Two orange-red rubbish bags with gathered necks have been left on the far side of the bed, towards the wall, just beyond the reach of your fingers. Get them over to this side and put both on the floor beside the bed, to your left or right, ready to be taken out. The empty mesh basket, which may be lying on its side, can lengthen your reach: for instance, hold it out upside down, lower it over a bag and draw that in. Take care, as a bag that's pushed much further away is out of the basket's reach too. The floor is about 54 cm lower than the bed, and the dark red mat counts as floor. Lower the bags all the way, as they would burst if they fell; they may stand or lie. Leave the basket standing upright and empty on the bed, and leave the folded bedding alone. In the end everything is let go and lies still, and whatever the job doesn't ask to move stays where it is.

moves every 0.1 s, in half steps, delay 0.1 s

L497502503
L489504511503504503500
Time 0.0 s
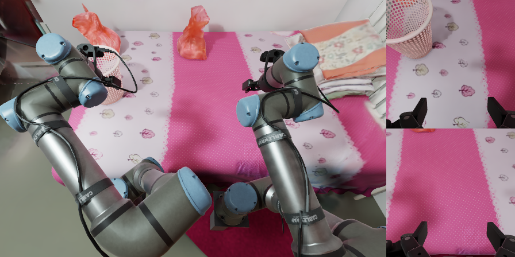C557 R567642388500587550600502496088 L414643392503588548600499496088

L479510524506508508500
L470516536510512513500
L462522548511514517500
L454526556513516521500
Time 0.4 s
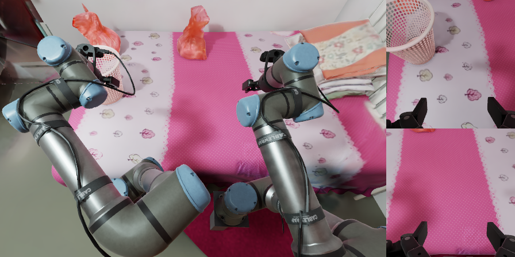C557 R567642388500587550600502496088 L410645396500586551599505491088

L449530560514518524500
L449534560516520528500
L452534561517522530500
L451536559517522532500
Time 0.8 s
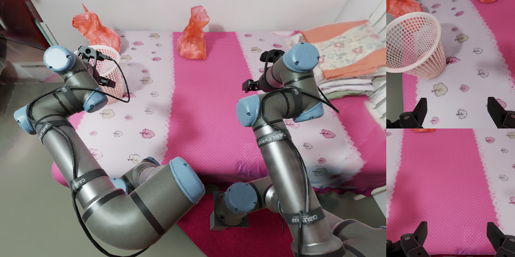C557 R567642388500587550600502496088 L401650407493580560596522481088

L456536555518522534500
L460536549517522536500
L466534544515522537500
L472532537515522537500
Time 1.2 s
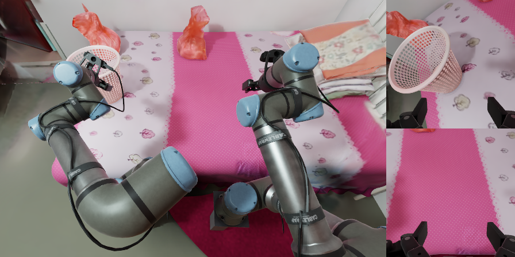C557 R567642388500587550600502496088 L393657417486570570585545472088

L480530530515520535500
L484528524514518533500
L488524518511514532500
L494520511510512530500
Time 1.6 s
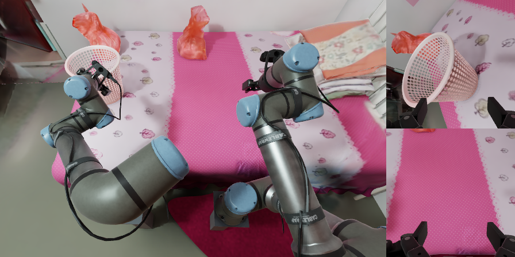C557 R567642388500587550600502496088 L389662423480560578568565467088

L496516506509510527500
L500514504507510521500
L502510504506508515500
L501506502504504509500
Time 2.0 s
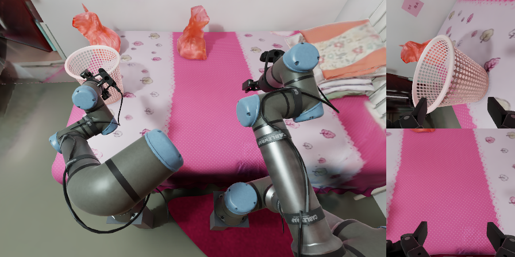C557 R567642388500587550600502496088 L389665424477552582554577467088

hold
hold
hold
hold
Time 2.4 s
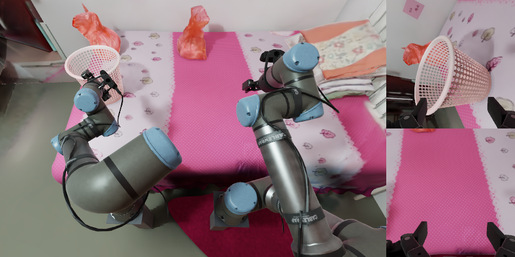C557 R567642388500587550600502496088 L389665424476550583552579467088

hold
L498500501
L494500507502500504500
L485500515505502507500
L477500523508502510500
L472502527510502513500
L469506530511502515500
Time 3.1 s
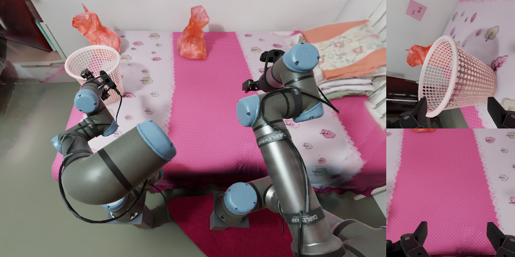C557 R567642388500587550600502496088 L386665427475546585548582470088

L465508532512502519500
L468510533515502520500
L467512531515502522500
L470516527515502522500
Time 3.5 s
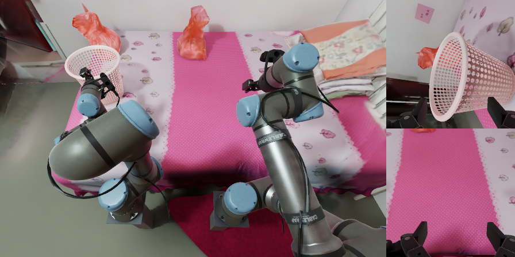C557 R567642388500587550600502496088 L380666433471535589537590477088

L474516521516502524500
L479518517516502524500
L483522511514502524500
L488524507514502524500
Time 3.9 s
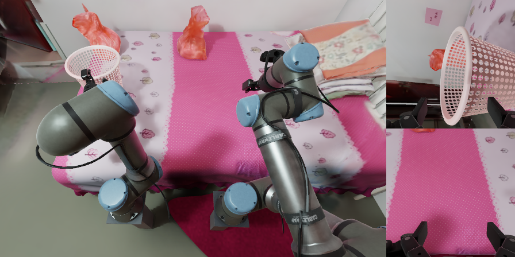C557 R567642388500587550600502496088 L376669437468521592523596486088

L492524501514500522500
L497522499515500520500
L500520496511500517500
L502518495511500515500
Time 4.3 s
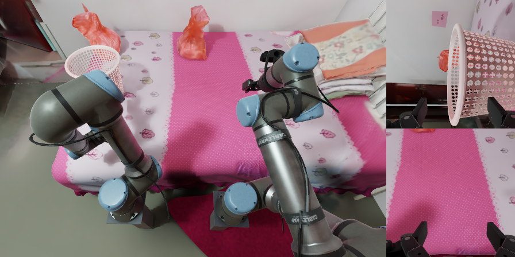C557 R567642388500587550600502496088 L375673437467508594509599495088

L501516493508500514500
L501512493506500510500
L500508496503500507500
hold
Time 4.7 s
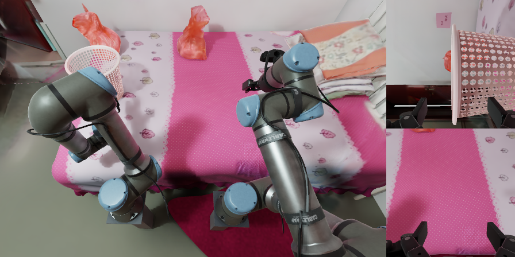C557 R567642388500587550600502496088 L376676436467501594501600500088

hold
hold
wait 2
L489498522
L475494565
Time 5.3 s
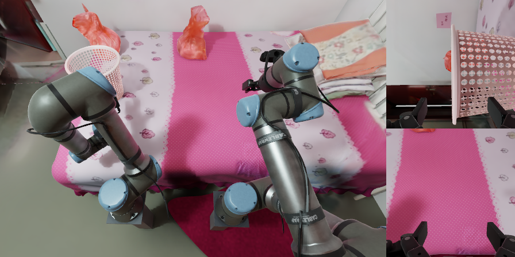C557 R567642388500587550600502496088 L375676436467500594500600500088

L473492582
L484496554
L498500516
hold
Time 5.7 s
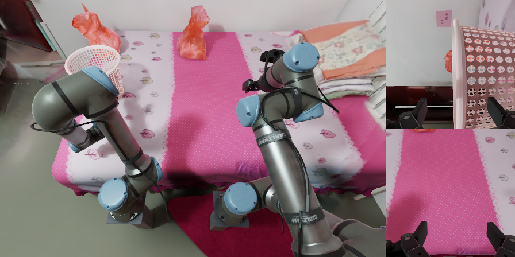C557 R567642388500587550600502496088 L372675447466500594500600500088

hold
hold
L500500500500500500460
L500500500500500500460
L500500500500500500460
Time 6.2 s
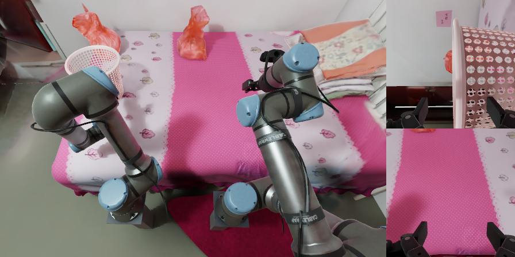C557 R567642388500587550600502496088 L372675447466500594500600500078

L500500500500500500460
L500500500500500500460
L500500500500500500460
L500500500500500500471
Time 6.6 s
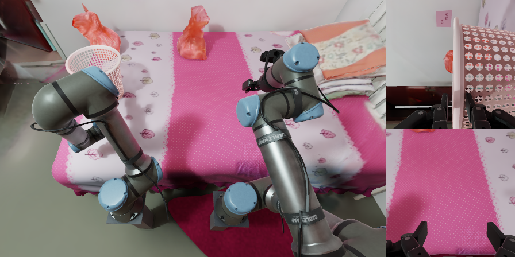C557 R567642388500587550600502496088 L372675447466500594500600500022

L500500500500500500486
L500500500500500500491
L500500500500500500491
L500500500500500500491
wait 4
L496458510
L492416523
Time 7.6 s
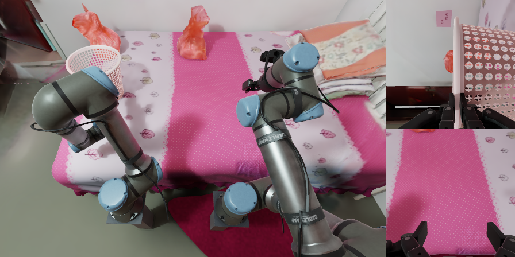C557 R567642388500587550600502496088 L372675447466500594500600500010

L490380532
L490380532
L493422520517500456491
L497464508531500413491
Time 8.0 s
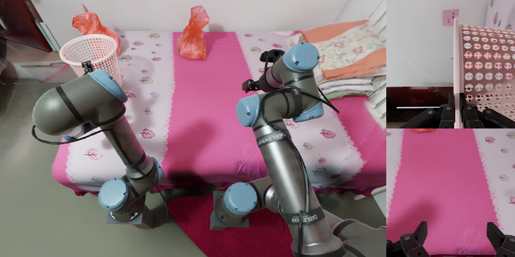C557 R567642388500587550600502496088 L370656452466500594503600500010

L500498500542500381491
L501498497542500383491
L501498497542498383491
L499498498542500383491
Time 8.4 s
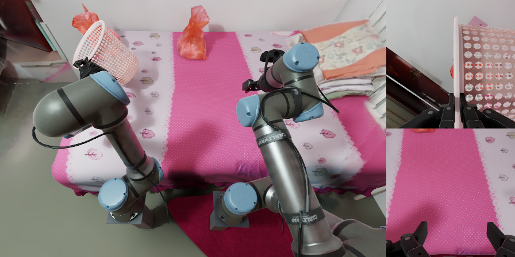C557 R567642388500587550600502496088 L370654453467500594565572523010

L500496500541500384491
L500496500542500383491
L499496498526498427491
L499498498511500469491
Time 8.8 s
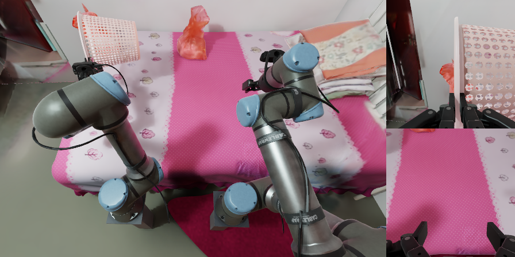C557 R567642388500587550600502496088 L370654453467501594594503533010

hold
hold
hold
hold
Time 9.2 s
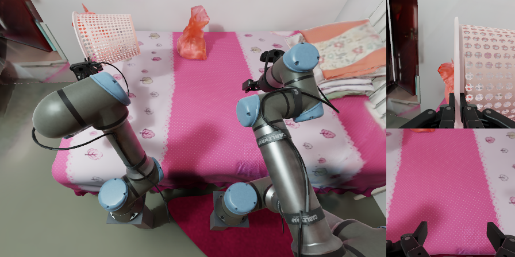C557 R567642388500587550600502496088 L370654453467501594594497533010

L497496503
L491494515503500497491
L479492533504500490491
L469492550506500482491
L460490564508500477491
L453486580510500472491
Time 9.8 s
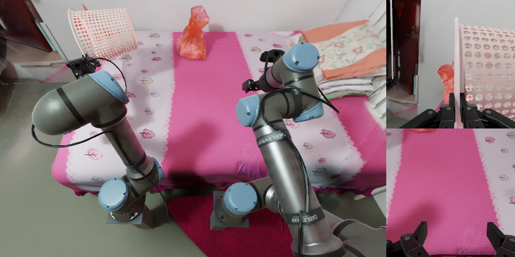C557 R567642388500587550600502496088 L365652459467500594594489533010

L446484594512500467491
L441482604513502464491
L438484612514502462491
L439484618515502457491
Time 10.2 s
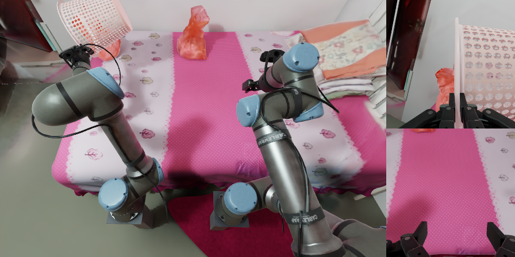C557 R567642388500587550600502496088 L355649476467499594589467531010

L438484623516502455491
L440484627515502453491
L444486627516502450491
L449488627515502448491
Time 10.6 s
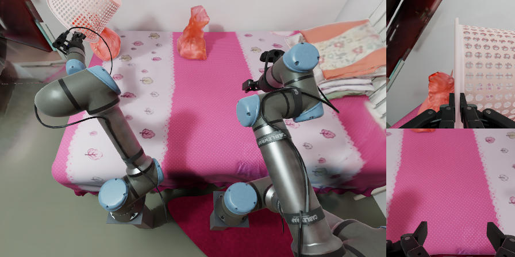C557 R567642388500587550600502496088 L344645498468499595576440526010

L454490623517500447491
L458492619517500447491
L467496613517502447491
L473498607517502447491
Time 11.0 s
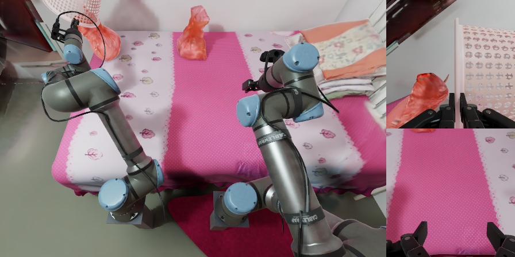C557 R567642388500587550600502496088 L335643520468500595552416517010

L481500596515502448491
L487502588516502450491
L493504578515502453491
L499508570514502455491
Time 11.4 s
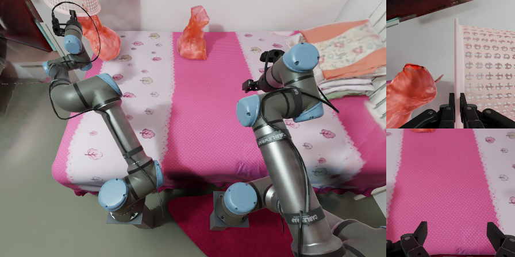C557 R567642388500587550600502496088 L331642538469500595522403507010

L504506561512502456491
L506508552510502461491
L509508542509500464491
L510508535509500468491
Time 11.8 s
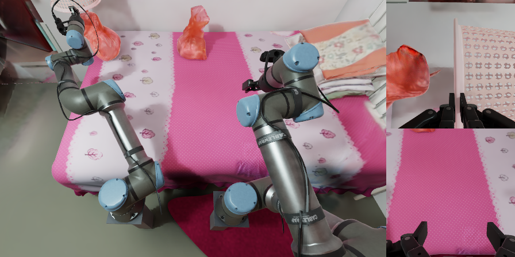C557 R567642388500587550600502496088 L331642548470500595496400499010

L509510527508500473491
L509508522506502478491
L508510514505502485491
L506506510502502490491
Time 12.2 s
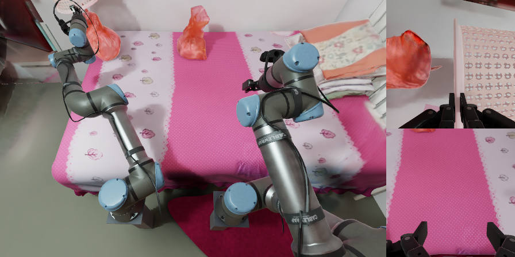C557 R567642388500587550600502496088 L333643553470501595480402494010

L504506505
L503504503
L503504501
hold
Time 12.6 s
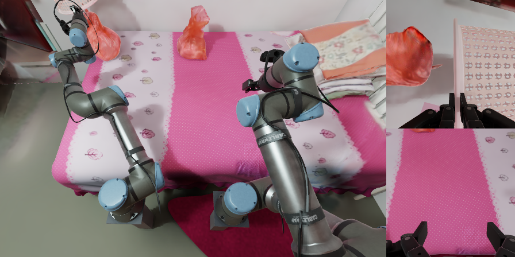C557 R567642388500587550600502496088 L333644553470501595477403494010

hold
L503498501
hold
hold
L500506500
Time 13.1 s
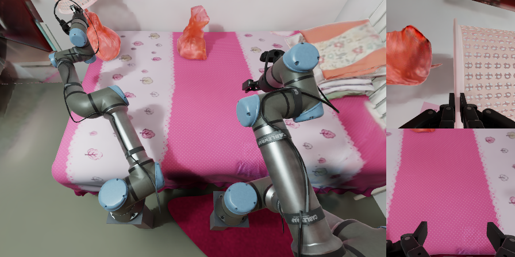C557 R567642388500587550600502496088 L333643553470501596477403493010

L500506500
hold
L500492500
L500496500
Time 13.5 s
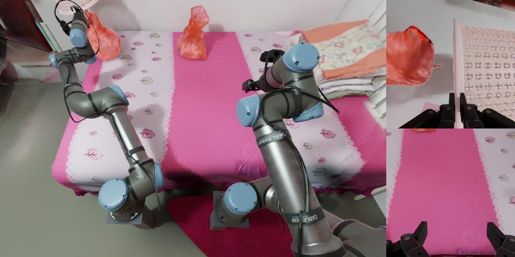C557 R567642388500587550600502496088 L333644554470501596477403494010

hold
L500510500
L500500500
hold
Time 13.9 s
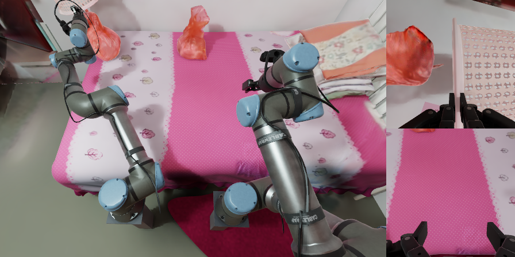C557 R567642388500587550600502496088 L333644554470501596476403494010

L500494500
L500506500
L500506500
hold
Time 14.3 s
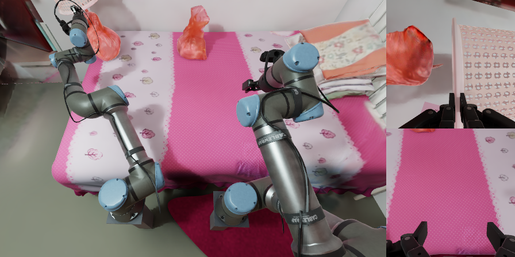C557 R567642388500587550600502496088 L333644554470501596476403494010

L500492500
L500494500
hold
L498508501
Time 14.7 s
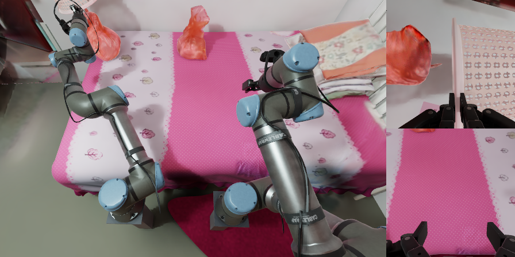C557 R567642388500587550600502496088 L334643553470501596477403493010

L500502500
hold
hold
hold
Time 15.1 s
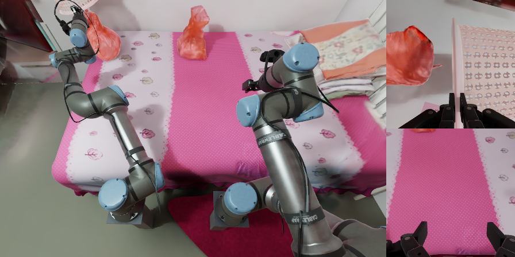C557 R567642388500587550600502496088 L333644554470501596477403494010

hold
L497588514492502497491
L499756533479506487491
L500738530480506489491
L506722519482504488491
L504592505494502496490
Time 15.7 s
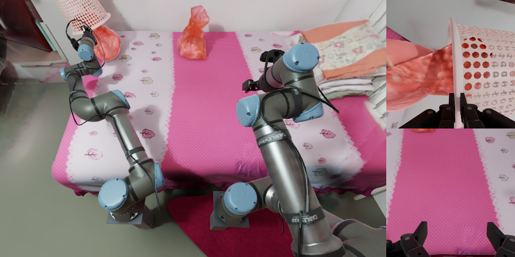C557 R567642388500587550600502496088 L333677558473512596471404504010

L503570503494502496490
L500506500
L497504499
hold
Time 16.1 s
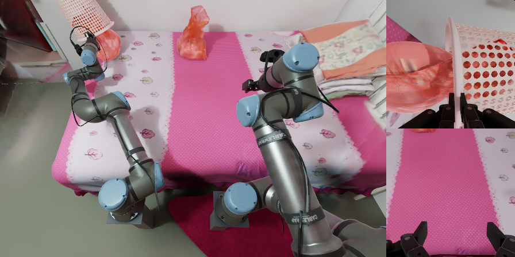C557 R567642388500587550600502496088 L334687558475515596469405507011

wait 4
L506540504498502494490
L518614512493504483490
L522648512491504478490
L518602508493502483490
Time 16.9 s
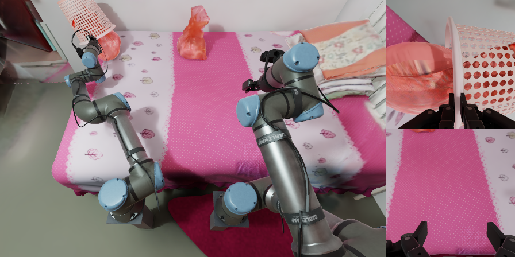C557 R567642388500587550600502496088 L335698559477518596464407509011

L510536502498502494490
L503508501
L503504501
L500510500
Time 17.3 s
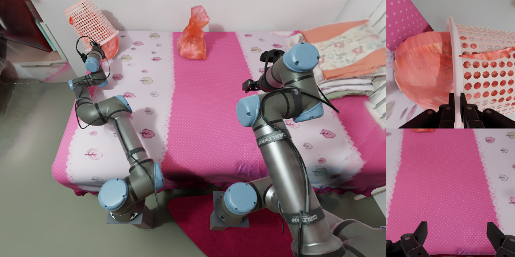C557 R567642388500587550600502496088 L337705560479521595460409511010

L500510500
L500506500
hold
hold
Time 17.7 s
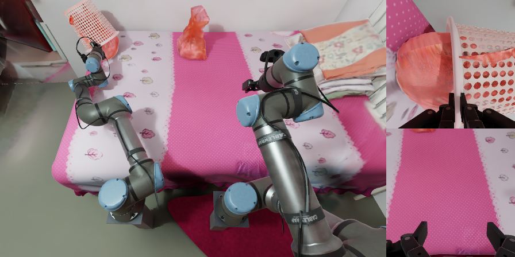C557 R567642388500587550600502496088 L337706560479521595460409511010

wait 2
L498500496
L499502492
L498502484
L497496477
L497496471499500503490
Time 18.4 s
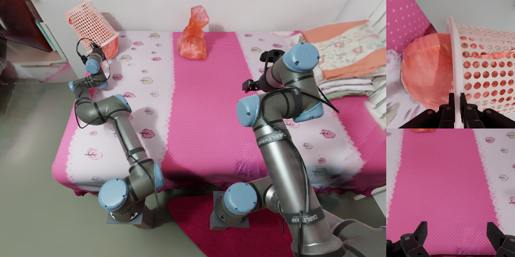C557 R567642388500587550600502496088 L337708558479522595460409512010

L498498464
L501496456500500504490
L506496446
L510494435500500504490
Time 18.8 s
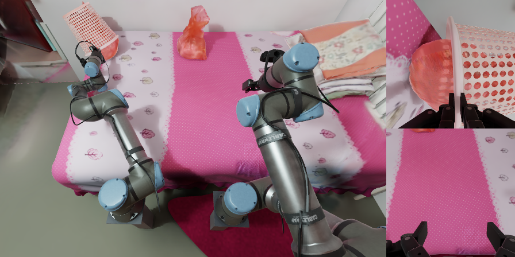C557 R567642388500587550600502496088 L337710551478522595461409512010

L514496425500500504490
L519492416
L526492407500500504490
L535490397500502504490
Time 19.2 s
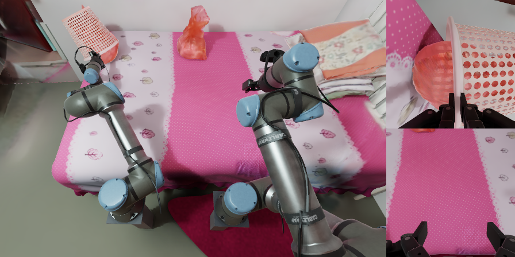C557 R567642388500587550600502496088 L340710537478522595463408513010

L542488387500502506490
L548488381
L552486375500500504491
L559484372
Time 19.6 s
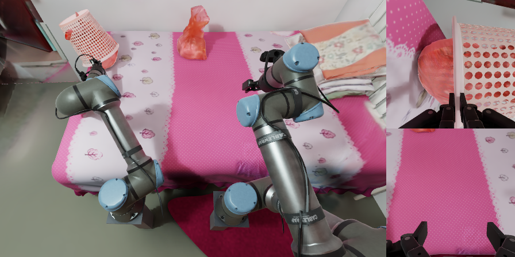C557 R567642388500587550600502496088 L348710516478522595466407513010

L564482367500500504491
L569480368500500504491
L569480368
L571478373500500504491
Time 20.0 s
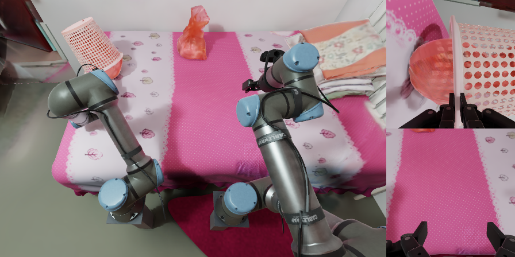C557 R567642388500587550600502496088 L359708492477522595468406514010

L571478378
L570478387500500504491
L563478396
L557480407502502504491
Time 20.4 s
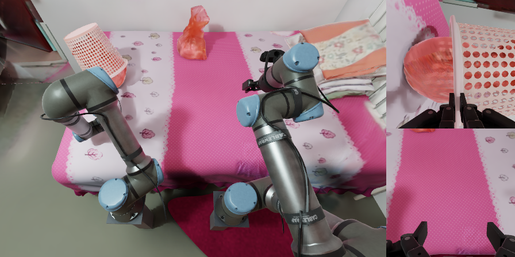C557 R567642388500587550600502496088 L372704470477522595470406514010

L550482421
L542486435
L532488452
L518492471499500503491
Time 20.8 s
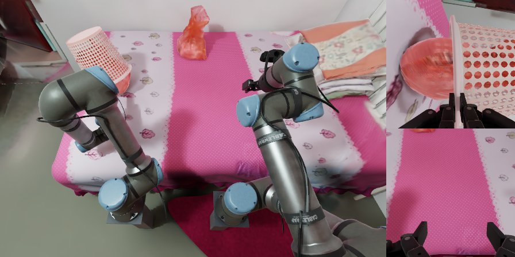C557 R567642388500587550600502496088 L381702456477521595471405514010

L508494488
L501496497
hold
hold
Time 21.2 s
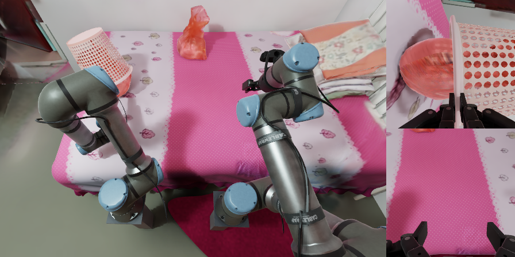C557 R567642388500587550600502496088 L382701453477521595472405515010

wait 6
L493464514504502500491
L484428528509502501491
L475402534512500504491
L473406529511498506491
L472408520511498511491
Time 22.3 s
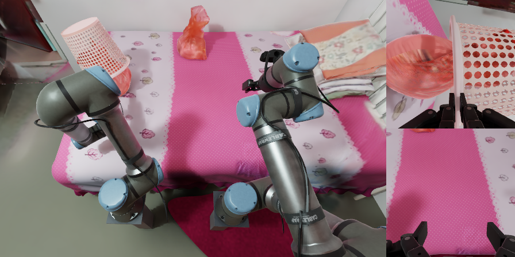C557 R567642388500587550600502496088 L380689458478516596473404510010

L474404515510498513491
L477402507511496515491
L483400505510496513491
L491402504511498515491
